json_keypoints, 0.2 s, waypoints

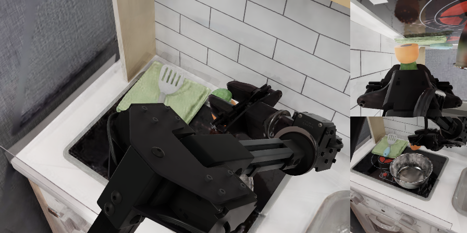R 404 44 67, 22 91 -36, -97 23 -1, 25. Camera 37 -147 582, 47 35 -81, 60 -80 0
{"arm": {"points": [378.0, -65.2, 109.7, 426.3, 38.5, 67.0, 382.0, 49.0, 66.5]}}

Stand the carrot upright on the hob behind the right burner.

{"arm": {"points": [378.3, -65.1, 106.0, 414.6, 41.5, 63.5, 395.2, 46.3, 63.5]}}
